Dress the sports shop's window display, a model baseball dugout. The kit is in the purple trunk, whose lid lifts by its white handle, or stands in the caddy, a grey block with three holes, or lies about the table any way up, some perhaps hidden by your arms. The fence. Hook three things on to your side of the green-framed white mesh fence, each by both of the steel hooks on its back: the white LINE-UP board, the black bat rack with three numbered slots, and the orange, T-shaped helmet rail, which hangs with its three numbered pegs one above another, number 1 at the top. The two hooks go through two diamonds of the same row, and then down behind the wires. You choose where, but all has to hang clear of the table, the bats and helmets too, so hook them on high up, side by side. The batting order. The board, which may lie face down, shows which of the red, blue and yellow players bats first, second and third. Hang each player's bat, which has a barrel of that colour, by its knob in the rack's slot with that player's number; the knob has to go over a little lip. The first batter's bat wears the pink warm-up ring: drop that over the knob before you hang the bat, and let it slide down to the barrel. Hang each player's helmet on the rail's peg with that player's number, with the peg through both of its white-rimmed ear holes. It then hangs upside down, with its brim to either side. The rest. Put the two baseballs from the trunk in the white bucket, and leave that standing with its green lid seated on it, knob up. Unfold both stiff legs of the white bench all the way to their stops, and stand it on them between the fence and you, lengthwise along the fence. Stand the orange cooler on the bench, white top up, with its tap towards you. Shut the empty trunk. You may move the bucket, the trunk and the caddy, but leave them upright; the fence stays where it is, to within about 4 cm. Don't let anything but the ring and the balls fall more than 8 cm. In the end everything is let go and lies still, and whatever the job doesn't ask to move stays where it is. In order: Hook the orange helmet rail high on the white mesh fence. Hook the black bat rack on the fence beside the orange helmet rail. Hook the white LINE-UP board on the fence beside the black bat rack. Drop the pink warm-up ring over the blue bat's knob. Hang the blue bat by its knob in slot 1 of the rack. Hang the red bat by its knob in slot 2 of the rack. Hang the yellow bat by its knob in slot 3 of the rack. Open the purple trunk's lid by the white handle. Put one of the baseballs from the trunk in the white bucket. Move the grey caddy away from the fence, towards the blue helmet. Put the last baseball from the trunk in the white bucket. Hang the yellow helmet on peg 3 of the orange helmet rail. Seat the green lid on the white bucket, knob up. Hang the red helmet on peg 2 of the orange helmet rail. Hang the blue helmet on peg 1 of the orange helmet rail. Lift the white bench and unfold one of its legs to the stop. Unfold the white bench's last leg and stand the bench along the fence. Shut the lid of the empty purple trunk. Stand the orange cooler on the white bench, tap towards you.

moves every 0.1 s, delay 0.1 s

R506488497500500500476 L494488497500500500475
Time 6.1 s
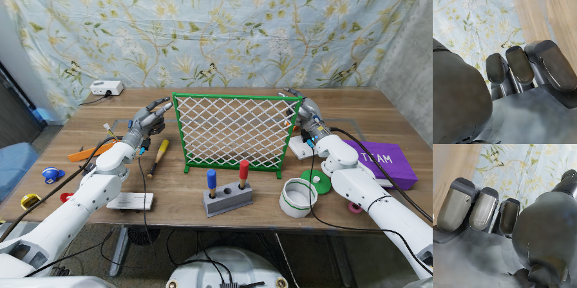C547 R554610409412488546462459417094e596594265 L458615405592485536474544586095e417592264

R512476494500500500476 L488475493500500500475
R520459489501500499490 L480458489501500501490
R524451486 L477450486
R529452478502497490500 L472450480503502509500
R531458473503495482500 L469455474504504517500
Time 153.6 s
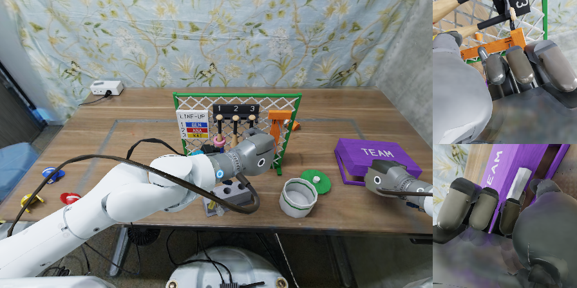C547 R627639345571547552562492422013e631550221 L520609350491540591595475520027e409589258

R505453530500500502500 L487515490482475479500
R506455535 L488516489482476479500
R508458541501499501500 L487517489482476479500e523512461
R508463543500499502500 L486517490482476479500
R510470546 L487517489482476479500
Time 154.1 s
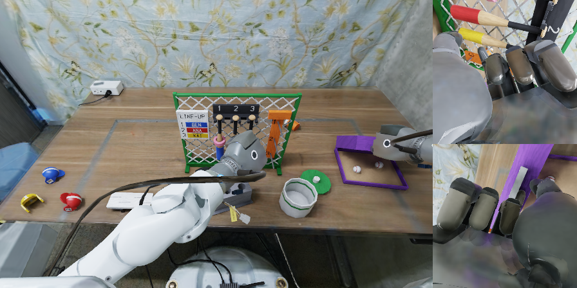C547 R628620361568552551563493423013e633544232 L514618344479574564559458569027e423597236

R510474548500500501500e503489544 L487517489481475478500
R509483544499501501500e500487543 L487516489481475478500
R508488540499501502500 L486516490482475479500
R508494534 L486517490482476479500
R509498528499500500500 L486517489481476479500
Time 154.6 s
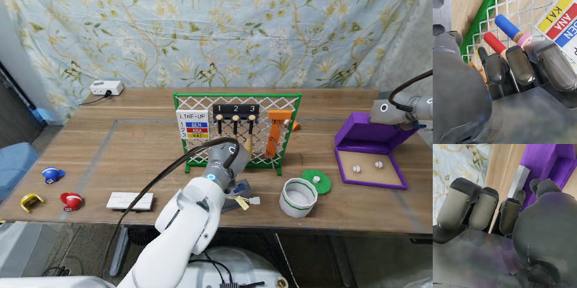C547 R631612381567555550563494423013e634539251 L509626339493595529510471595028e439599220

R506502527 L485517490481475480500
R504501531499500502500e496526528 L486516490482475479500
R503501527e494532523 L489513492486481484500
R499501522 L490510494490487490500
R496499512 L494504498495494495500
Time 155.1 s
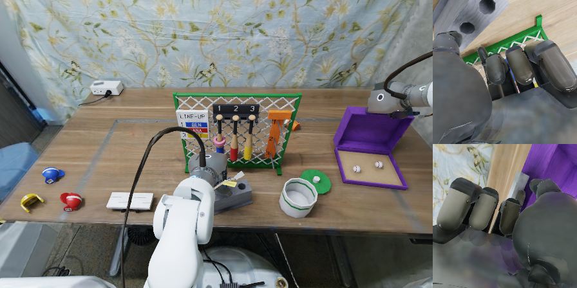C547 R634613391567556549563493423013e632545261 L504632334516599505472500596028e454598212

R498498505 L496501500498497498500
L497500501
L497500501
R498501500 L497500501
R498501500 L497499501
L498499501
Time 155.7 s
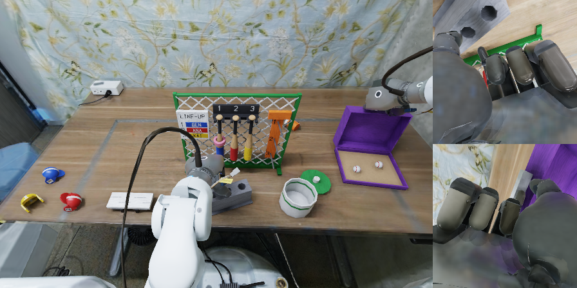C547 R634613393566557549563493423013e632547263 L503633334518598503470503595028e456597211

hold
hold
hold
R498492492500499500529
R497484485500499500529
R500481479500503504515e504490480
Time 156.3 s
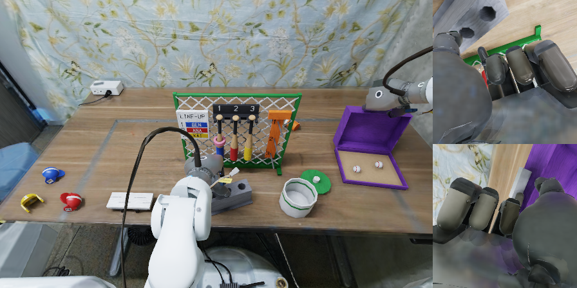C547 R633610390565557550564494423038e632547260 L503633334518598503469503595028e456597211

R501485476499506509500e501507477
R504497478500513519500
R508504484502519525500
R512512485501522527500
R512515485501521528500e489539486
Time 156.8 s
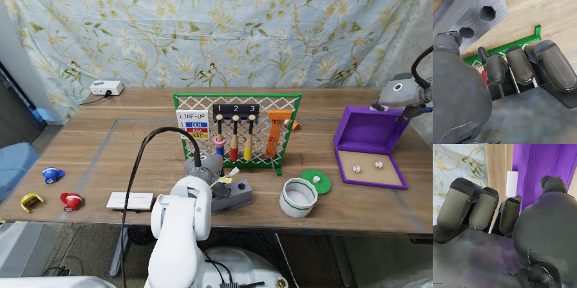C547 R633608382554575537547510412039e632552252 L503633334518598503469503595028e456597211

R512516486501521528500e488538486
R511518486501522529500
R512519486501522528500
R512525484501522528500
R511529484501522528500
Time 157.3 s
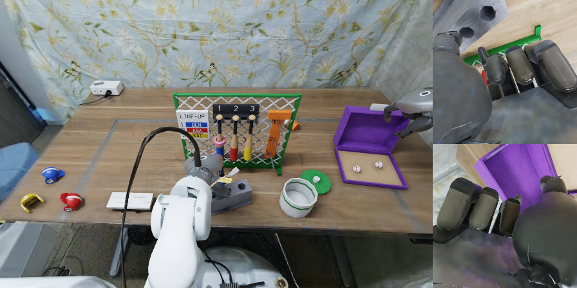C547 R637618374517596524498524403039e625570244 L503633334518598503469503595028e456597211

R511531483500521528500
R511534483500521528500
R511536484500522528500
R510539483500522529500
R510540483500521529500
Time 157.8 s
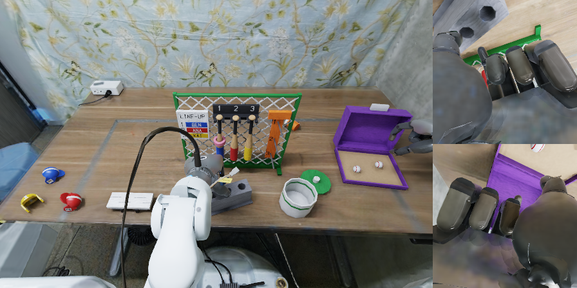C547 R640632368481595525457515411039e616582239 L503633334518598503469503595028e456597211

R509531487500516522500
R507521491500511514500
R504507497500506507500
R503502499500502502500
R502499500
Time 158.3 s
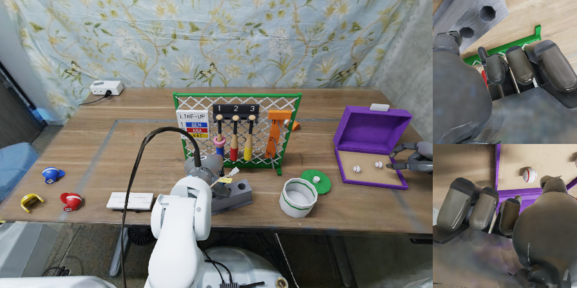C547 R643643364461587531438499422039e610588238 L503633334518598503469503595028e456597211

R502498500
R502499500
hold
hold
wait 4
R496511505500501500500 L500506501500500500537
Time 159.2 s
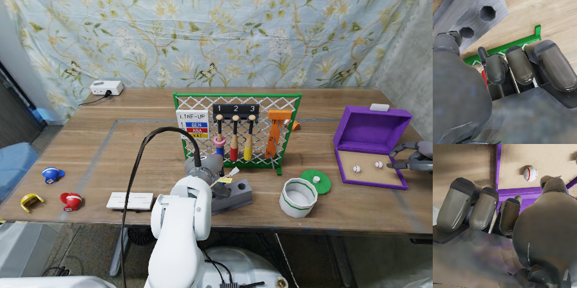C547 R643643364461587531438500422039e609588239 L503633334518598503469503595028e456597211

R493521509 L500511502500500500537
R491519507 L501511501500500500519
R491517506 L501512501
R492515506 L501514502
R491514505 L501513501
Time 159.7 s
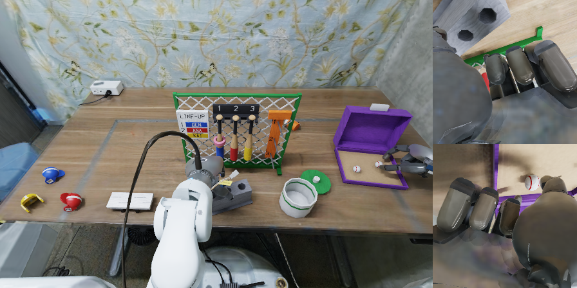C547 R642650367462587532437500422040e608589241 L503636335519598504469502595063e456597212

R494508502 L501512501
R497502501 L502512500
R498501500 L501512499
R498501500 L501510499
R498501500 L501510500
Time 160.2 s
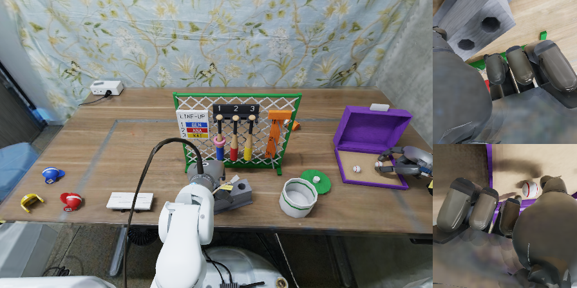C547 R640652368461587531437500422040e608590243 L504641336518598504469502595063e456598212

R498501500 L502510499
R498501500 L502510500
L501506500
L500504499
L500502499
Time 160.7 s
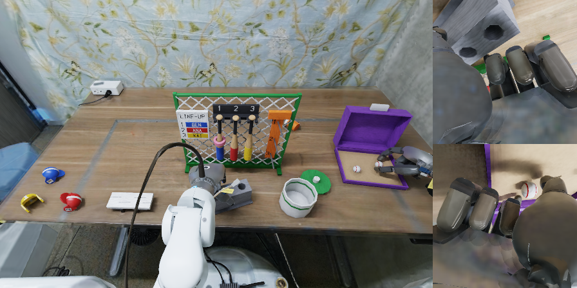C547 R640652368461587531437500422040e607590243 L504644336518598504469502595063e456598212

hold
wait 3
R500500500500501500460 L500501499500500500460
R500500500500501500460 L500501500500500500460
R500500499500500500481 L500501500500500501460
R501500499500500500481 L500500500500501501462
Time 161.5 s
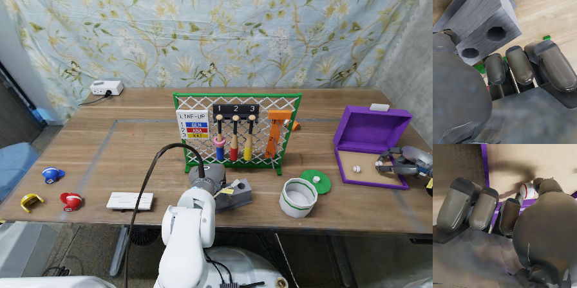C547 R639652368461587531437500422021e607590243 L504645335518598504469502595041e456598212

R501500500500500500481 L500500500499500500462
L500501500499500500462
hold
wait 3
R500492500 L500492500
R500483500 L500483500
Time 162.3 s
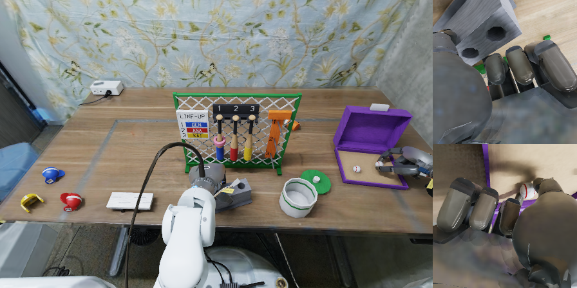C547 R640652368461587531437500422021e607590241 L504644335518598503469503595041e455598212

R492470496501498500490 L490468500500502499490
R483463491501496501490 L482454502502503497490
R467471483502492501490 L459459505502504497490
R456483477504489501490 L444472505500506496490
R448492472504488501490 L434481512499506499490
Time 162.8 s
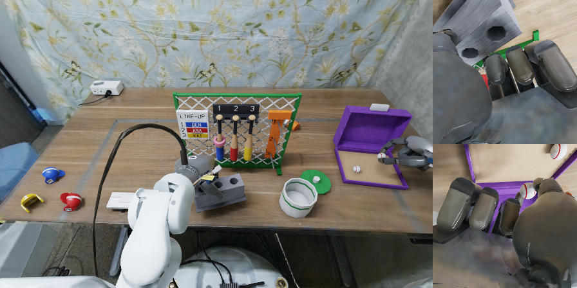C547 R628637363457585531445502416021e606590232 L493633332524597495478510597041e445598215

R448494471503488501490 L431481521500505501490
R448491472503488501490 L436483532500505502490
R448490473503489500490 L438486538500505503490
R447491473502490499490 L441489542499505504490
R446491474501492497490e490493467 L442489541498505504490e459491549
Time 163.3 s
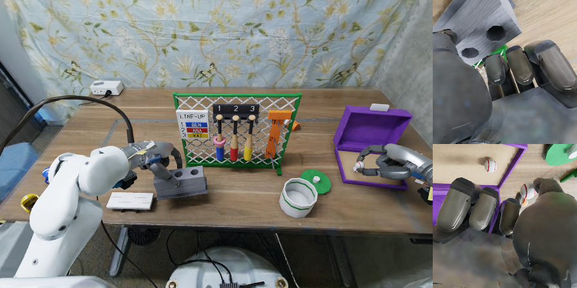C547 R603633350451583527462507408021e601590219 L464630343521597486489517598041e425597227

R445491475500492496490e490492468 L445493542500503503490e464488542
R443491475500491495490 L446497544502500503490
R442493476498488497490 L455508544507490502490
R441495478496485499490 L462515546513482502490
R443498481494482499490 L479524532511484500490
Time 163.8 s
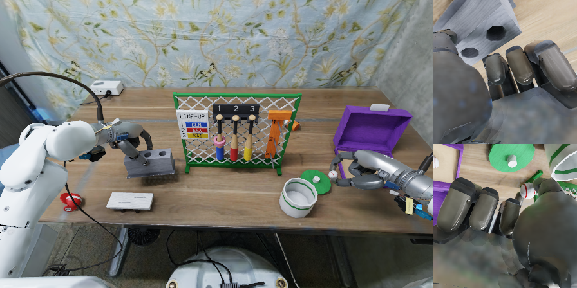C547 R577629339452586516479507402021e599587209 L439632364517598495478509597041e416595240

R443500483494479500490 L491530520508489499490
R459511489496484501490 L500526510504496499490
R475523495497490500490e510500515 L503520504
R490525497498496500490e506500509 L504510502
R495517498 L503503503
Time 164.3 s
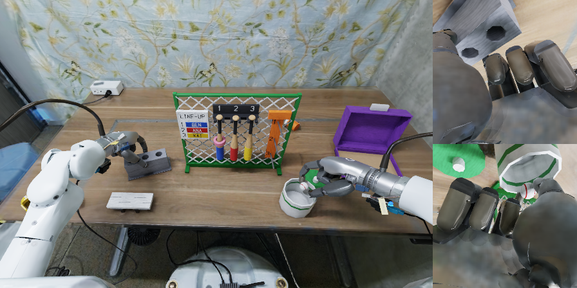C547 R560635334450587500501500400021e603586214 L436644368518598503469503595041e421598238

R499509499 L503502501
R499503500 L503501501
L503501500
L503501500
L503501500
L503501500
L503501500
L503501500
L502500500
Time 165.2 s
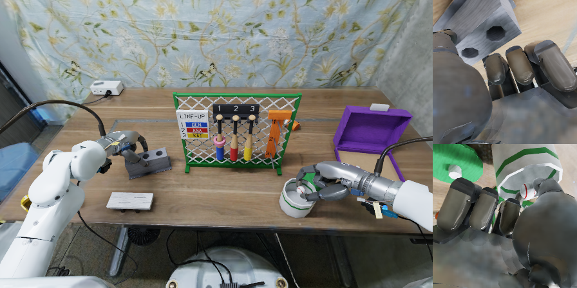C547 R559637333450587499502500400021e604587215 L436644369518598504469502595041e421598238

L502500499
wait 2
R500500500500500500519 L501500499500500500522
R500500500500500500519 L501500499500500500522
R500500500500500500517 L500500500500500500519
L498498502
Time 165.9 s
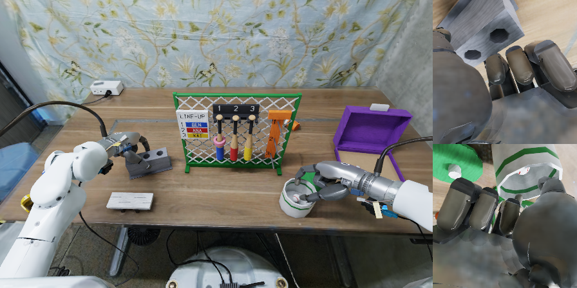C547 R559637333450587499502500400035e604587215 L437645368518598503470503595057e421598238

L498498502
L498498502
L498498502
R503496500 L497493501
R506491500 L496488500
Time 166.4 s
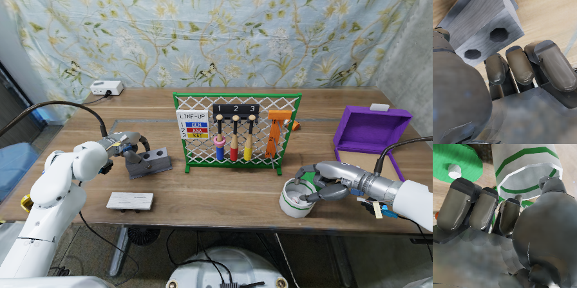C547 R559637333450586499502500400036e605586215 L437644369518598503469503595057e421597238

R519481503500501500500 L488475499500499502500
R531474505499502499500 L479464497500498505500
R545488514500505498500 L461469496501495512500
R553504521500508499500 L447481494501492518500
R557514524499510500500 L442491491500491520500
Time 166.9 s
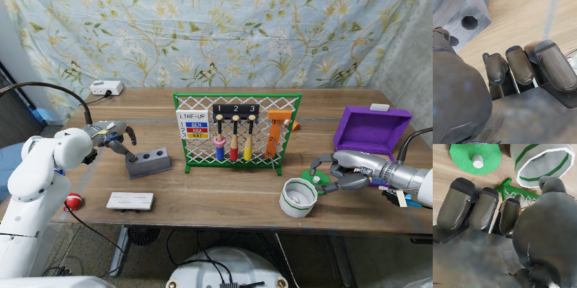C547 R574631338450586501496499400036e609584218 L422632367502600504463497593057e417596237

R557513525500510500500 L444492490500492520500
R556512526500509500500 L444492491498489520500
R556512526500509499500e513496524 L443493491497486520500
R556512526500509499500e513495526 L446494494496484519500e491495513
R554513524500509500500 L447497494495481518500e493497521
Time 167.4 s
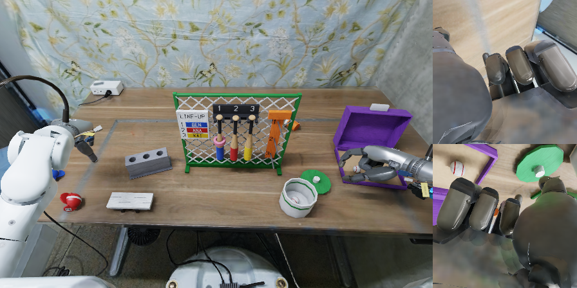C547 R601637351452587509481500402036e613583229 L391628362466594496446484583057e413593238

R554513524500509500500 L448499493495479519500
R554513525500509500500 L449502491495479520500
R542509520500507500500 L460513477496480520500
R530506514500506500500 L469523464498481520500
R514503507 L484535453498485518500
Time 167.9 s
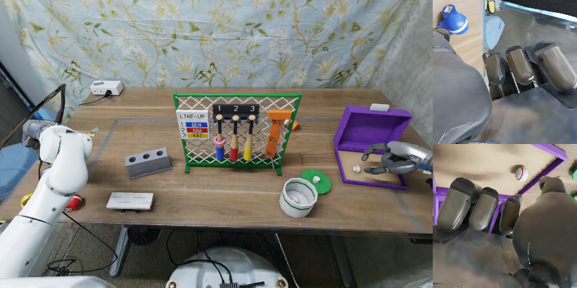C547 R622642361453587515468500405036e616582241 L366628353439575474429463560057e416595245

R506501503 L490539448499487517500
R501500501 L495532458499491513500e530513487
L497525470499494508500e526511492
L497512485499497504500
L497505493
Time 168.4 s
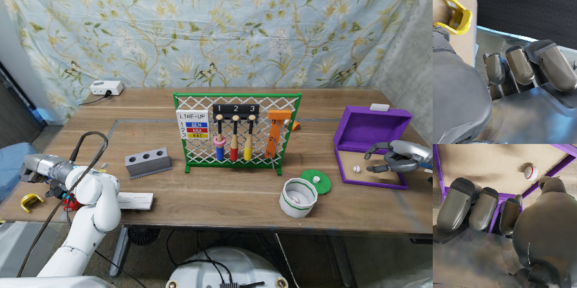C547 R624643361453587516467500405036e616582243 L363639336429561464430449550057e426600241

L499501499
hold
hold
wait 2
R494512502500499501505 L496503498500501499465
R490522504500499501505 L492505497500501498465
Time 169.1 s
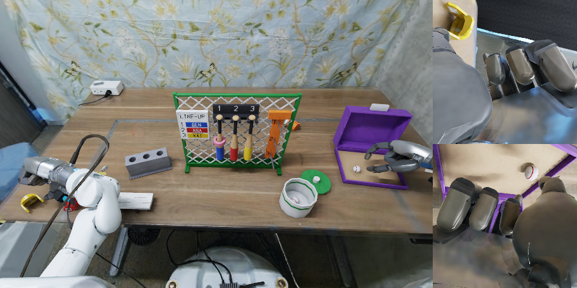C547 R623644362453587516468500405038e616582244 L362640336429561464430449551038e426600241

R490519503 L493504497500501499486
R490515503 L492503498500501499500
R492513504 L492505497499502498500
R491513503 L491504496
R495507502 L492503497e500500496
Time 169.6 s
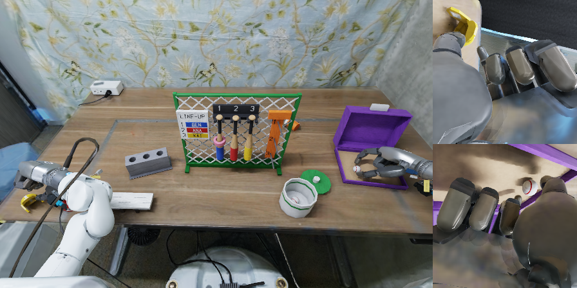C547 R619652363453587515468500405039e614584247 L359643334431563465430452552022e425599239

R497502501 L493505498
R499500501 L493507496
L494507496
L494505496
L494506496
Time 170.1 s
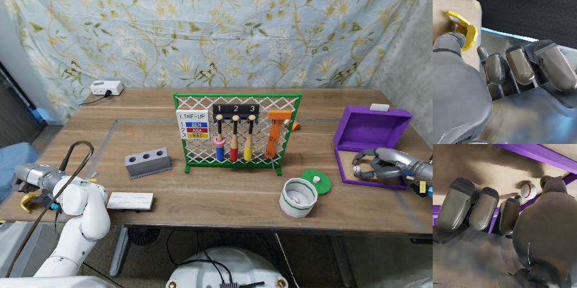C547 R619653363453587515468500405039e614585248 L356645334430563466430451553022e425599238

L495504497
L497502498
hold
hold
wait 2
R500500500500500500460 L500500500500500499477
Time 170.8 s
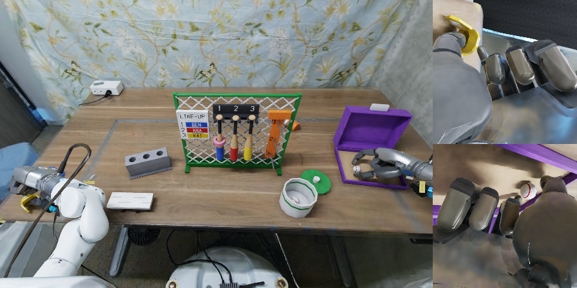C547 R619653363452587516468500405040e613585248 L354646333430563465430451553022e424599238

R500500500500500500460 L500500500500500499477
R500500500500500500481
R500500500500500500481
R500500500500500500481
hold
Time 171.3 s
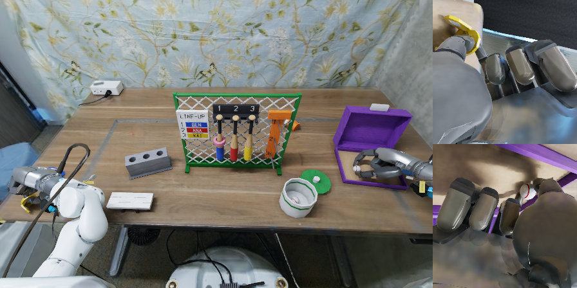C547 R619653363452587516468500405021e614584246 L354646333431563465430452553000e423599237

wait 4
R500491500 L500493500
R500482500 L500485500
R492469495501499500490 L499467501
R484462489501498500490 L499453501
R467469479503495502490 L499457502
R455480472504494503490 L500469502
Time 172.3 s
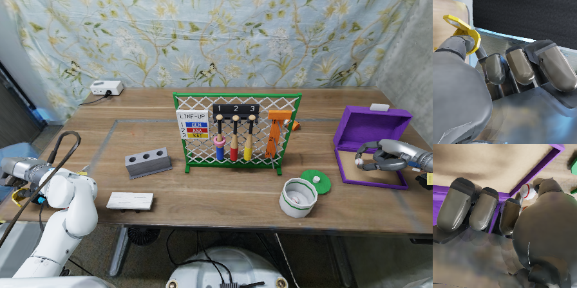C547 R612638361450585517471502404021e613584237 L354631333431564465429452552000e420597234

R449489468502493503490 L500486500
R448487469501492503490 L500494501e507503497
R449484472499490502490 Le511505498
R448484473496488501490
R447487474496488499490e504490483
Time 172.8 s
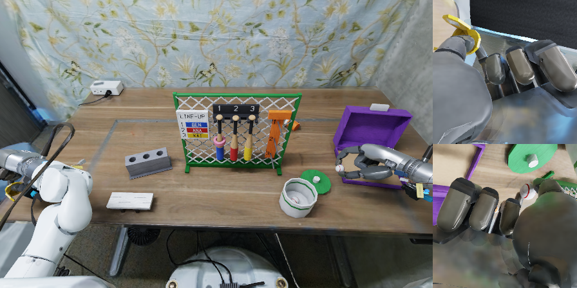C547 R587632347444583508486500401021e610585223 L355628332431564465429453553000e420597233

R445490474497489497490e503491483
R444497472499490496490
R443501471500491495490
R458513478500494497490 Le509504498
R472523486500496499490 Le510504498
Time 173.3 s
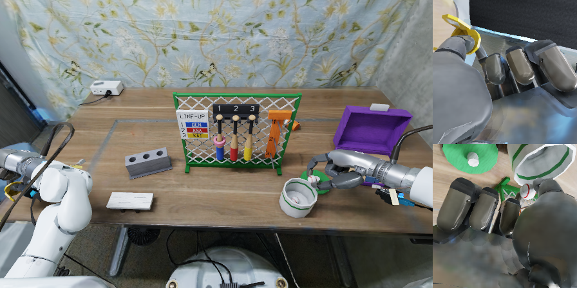C547 R562631336450587500501500400021e609583216 L355628333431563465430452553000e420597233

R488524492
R495518496
R500508500
R500503500
hold
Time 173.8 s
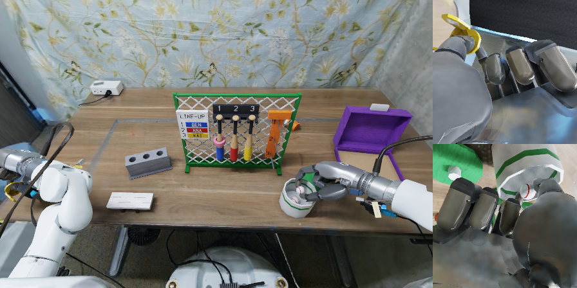C547 R559638334450587498502499400021e607584215 L354628333431563465430452552000e422598233

hold
hold
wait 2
R500500500500500500520 L513496500498508498500
R500500500500500500520 L527493501497516497500
R503495500500500500517 L542487500495524495500
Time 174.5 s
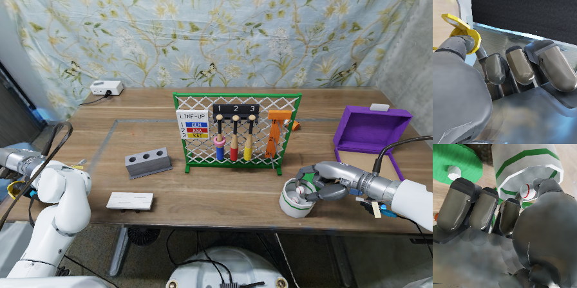C547 R559638334450587498502499400034e607584215 L359627334429565472434455560000e419594227

R505491500 L552486499493529494500
R518479504501503501500 L555482499493531494500
R528471506502506501500 L555482499492531494500
R541485519501513501500 L554481499492531494500
R546503528499518502500 L553481499493531494500
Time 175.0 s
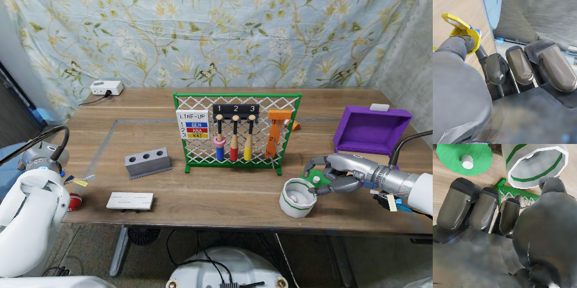C547 R568629337448586504494501400035e608583215 L388620335432573501471472591000e407579209

R545521531499519500500 L552484499493529497500
R541529531499517497500 L552487500493528500500
R526526522499512498500 L554494502493526503500
R516519515500508498500 L554499502494524506500
R507510507501504499500 L557503502494523507500
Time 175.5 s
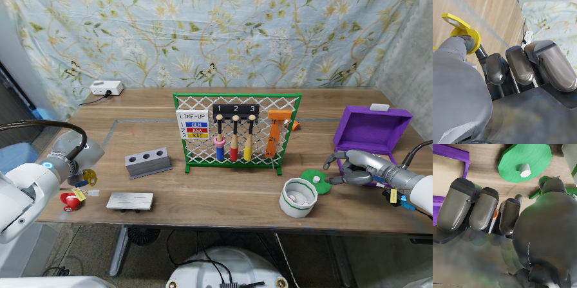C547 R585640349453587515470500405035e605587217 L412616336437575521512482598000e396565207

R502504502 L560506502493522507500
L560506503493522507500
L560505503494523507500
L559505502494523507500
L559505502494523507500
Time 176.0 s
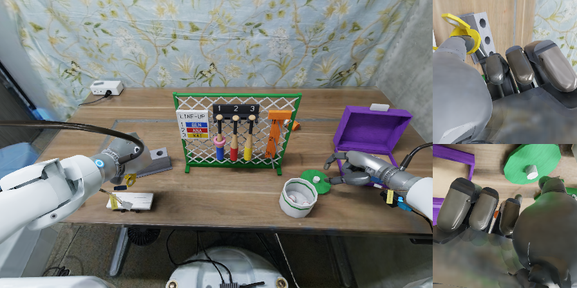C547 R586641350454587517468501405035e604588217 L444618338441570539554498584000e388562228

L557505503494522508500
L555505503494520508500e510524559
L557505502494520508500e524544556
L563505502494519507500
L562506503493518507500
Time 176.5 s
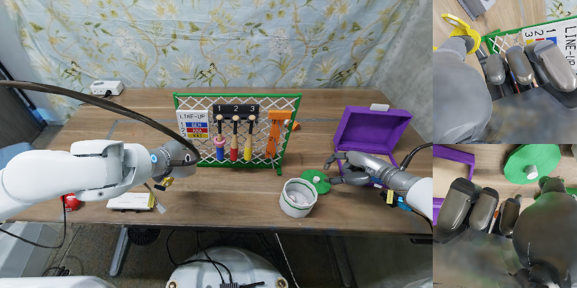C547 R586641350454587517468501405035e604588217 L468620339446568550576514563000e391568254

L562507501493517507500
L560508502493517508500
L560509500493517509500
L558509501493517509500
L558509500493517509500e550486557
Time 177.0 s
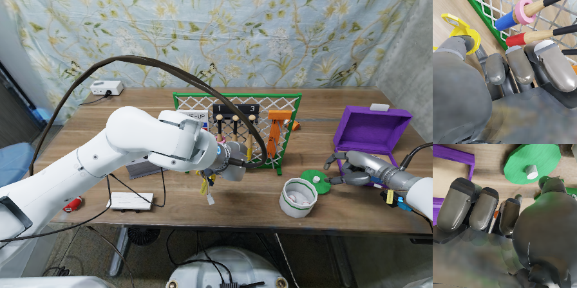C547 R586641350454587517468501405035e604588217 L501624340454568557589532532000e417580286

L556509501493516509500e550476555
L555510501493516510500
L555511500493516510500
L555510501493516510500
L554510502493515510500e567457531
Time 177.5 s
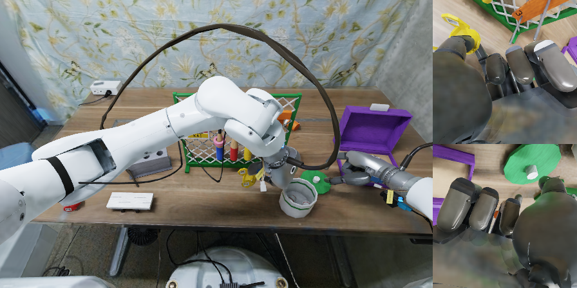C547 R586641350454587517468501405035e604588217 L531627339462569561588547501000e445570307

L553510502493515510500e571450523
L536508505496511509500
L521507505498507507500
L507505505499503504500
L501503502e506491502
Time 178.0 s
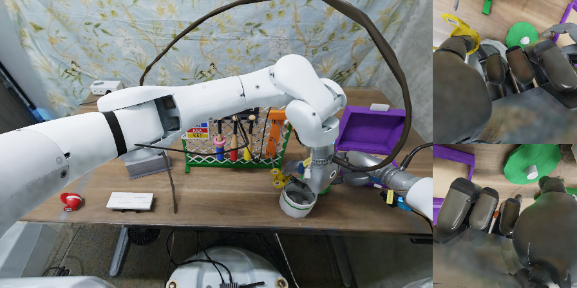C547 R586641350454587517468501405035e604588217 L549630339466571562582555482000e469555314

L497502502e500494502
L497502501
L497502501
L498502500
L498502500
hold
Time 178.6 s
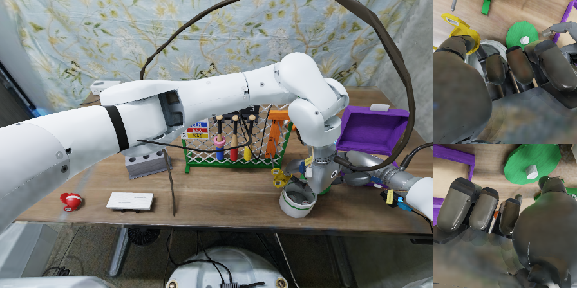C547 R586641350454587517468501405035e604588217 L549630340466571562581555482000e470554314

hold
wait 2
L499501503501499501500
L498502506501498502500
L499501505
L500500505e502487504
